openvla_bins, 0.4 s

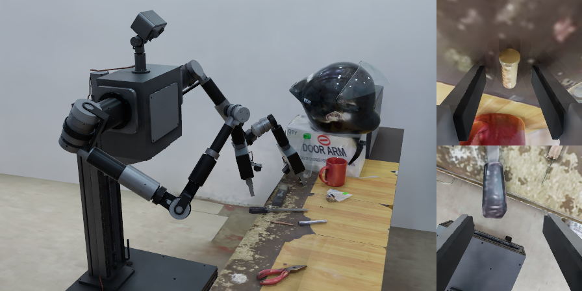R 116 153 1792, 25 91 33, 1 34 -94, 45. L 340 141 2068, 46 81 37, -16 -33 93, 31. Base. Camera 857, 0 -94 -34

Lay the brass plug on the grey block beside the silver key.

128 128 128 128 128 128 136 128 128 128 128 128 128 0 128 128 128
